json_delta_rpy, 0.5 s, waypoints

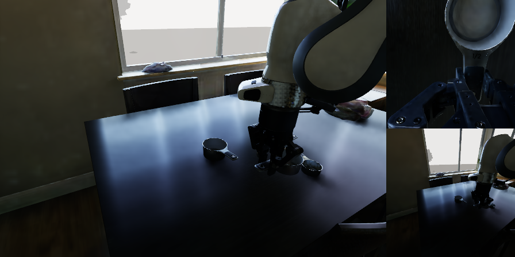R 486 146 121, 2 -1 -100, -100 -2 -2, 27. Camera 207 502 439, 78 -43 -46, -48 -88 0

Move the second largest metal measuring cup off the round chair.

{"arm": {"position": {"x": 25.3, "y": 98.4, "z": -6.8}, "rotation": {"roll": 0.1, "pitch": 1.0, "yaw": 58.9}, "grip": 0.00}}
